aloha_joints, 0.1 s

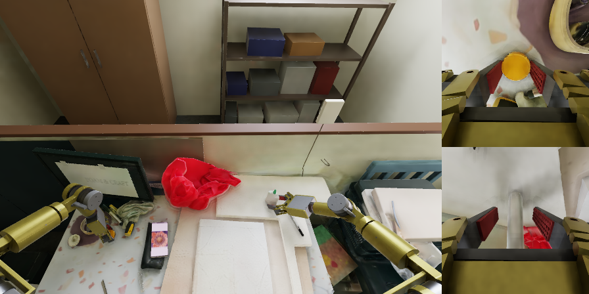R joints -76 82 -115 57 59 -32 -62, 588 -255 78, 49 55 -68, -75 66 0, 59. L joints -106 -73 122 -60 -24 67 -137, 438 499 14, -1 0 -100, 88 48 0, 45. Torso joints 375. Base. Camera 67 4 983, 70 0 -72, 2 -100 2
[-1.842, -1.276, 2.131, -1.043, -0.425, 1.170, -2.393, 0.54, -1.323, 1.439, -2.007, 0.990, 1.026, -0.566, -1.086, 0.71, 0.375, 0.000, 0.000, 0.000]

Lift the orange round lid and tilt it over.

[-1.832, -1.265, 2.130, -1.097, -0.429, 1.211, -2.403, 0.48, -1.355, 1.419, -2.009, 1.077, 0.995, -0.585, -1.025, 0.72, 0.375, 0.000, 0.000, 0.000]
